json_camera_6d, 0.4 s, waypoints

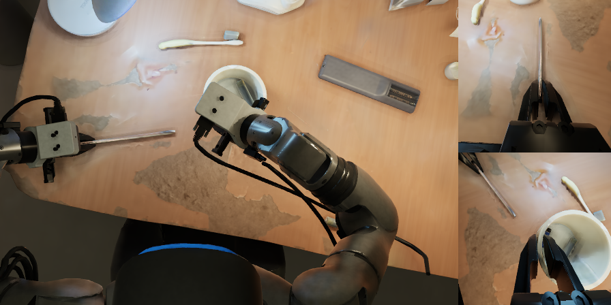R -22 -57 799, -56 -24 80, 50 -86 9, 10. L -237 -16 829, 66 -7 75, 14 99 -3, 6. Camera 852, 7 -6 -100
{"right": {"position": [-0.022, -0.057, 0.799], "rotation": [-0.665, -0.445, -0.599, 0.497, -0.863, 0.089], "gripper": 0.010}, "left": {"position": [-0.237, -0.016, 0.829], "rotation": [0.742, -0.126, -0.659, 0.142, 0.989, -0.029], "gripper": 0.006}}

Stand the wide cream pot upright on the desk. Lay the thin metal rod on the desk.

{"right": {"position": [-0.009, -0.052, 0.769], "rotation": [-0.664, -0.441, -0.603, 0.489, -0.867, 0.096], "gripper": 0.000}, "left": {"position": [-0.236, -0.015, 0.824], "rotation": [0.747, -0.140, -0.649, 0.146, 0.988, -0.046], "gripper": 0.000}}
